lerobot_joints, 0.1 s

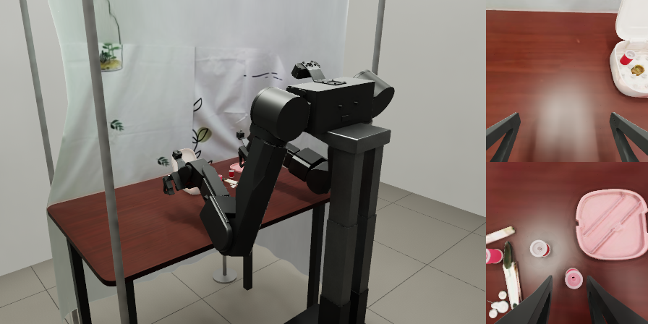R joints -25 -1 12 -84 -1 -11 77, 538 -137 61, 53 1 -85, 2 -100 0, 35. L joints 7 -18 -10 106 15 14 -60, 465 245 85, 76 0 -64, 0 -100 0, 97. Camera -768 982 699, 72 -61 -34, -65 -76 0
{"right_j1.pos": -25.3, "right_j2.pos": -1.1, "right_j3.pos": 11.6, "right_j4.pos": -83.9, "right_j5.pos": -0.6, "right_j6.pos": -10.7, "right_j7.pos": 77.4, "right_grip.pos": 35, "left_j1.pos": 7.2, "left_j2.pos": -17.7, "left_j3.pos": -10.2, "left_j4.pos": 106.2, "left_j5.pos": 14.8, "left_j6.pos": 14.2, "left_j7.pos": -60.1, "left_grip.pos": 97}

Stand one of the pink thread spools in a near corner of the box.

{"right_j1.pos": -25.0, "right_j2.pos": -1.1, "right_j3.pos": 11.3, "right_j4.pos": -84.1, "right_j5.pos": -0.5, "right_j6.pos": -10.6, "right_j7.pos": 77.3, "right_grip.pos": 36, "left_j1.pos": 7.2, "left_j2.pos": -17.7, "left_j3.pos": -10.2, "left_j4.pos": 106.2, "left_j5.pos": 14.8, "left_j6.pos": 14.2, "left_j7.pos": -60.1, "left_grip.pos": 100}
